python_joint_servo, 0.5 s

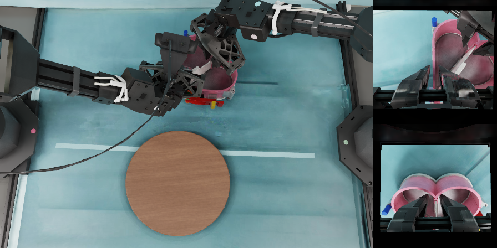R joints -26 29 -2 0 62 115, 210 -54 47, 1 1 -100, -78 -62 -1, 23. L joints 5 23 16 59 53 -112, 177 37 54, 69 -13 -71, -20 -98 -1, 16. Camera -184 37 815, 27 -3 -96, 2 -100 4
right.servo_j([-0.451, 0.505, -0.027, -0.005, 1.086, 2.003])
right.gripper.move(0.023)
left.servo_j([0.087, 0.405, 0.283, 1.029, 0.926, -1.961])
left.gripper.move(0.016)

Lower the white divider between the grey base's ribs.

right.servo_j([-0.452, 0.503, -0.010, -0.008, 1.082, 2.002])
right.gripper.move(0.022)
left.servo_j([0.097, 0.411, 0.271, 1.024, 0.924, -1.964])
left.gripper.move(0.015)
